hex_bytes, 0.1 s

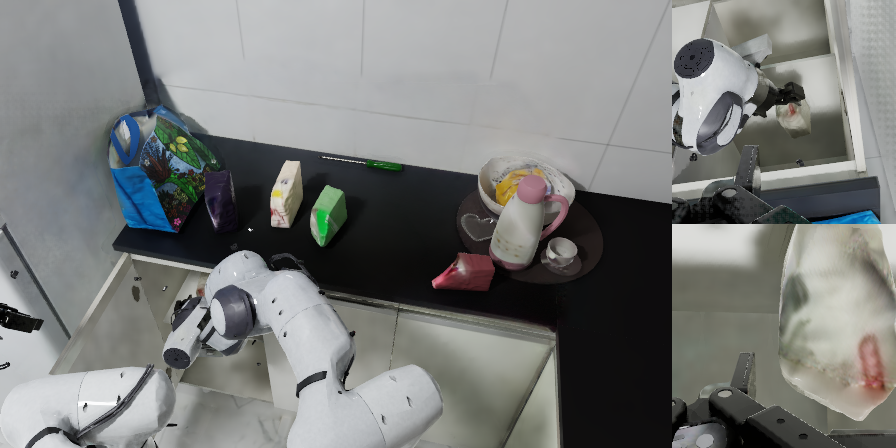R -392 1350 1024, -1 46 89, -100 -1 -1, 88. L -606 892 629, 19 88 43, -92 1 40, 88. Camera 1058, 0 71 70, 100 0 0

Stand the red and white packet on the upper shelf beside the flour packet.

7EC7FA74680A8007FB000800800800800800800000
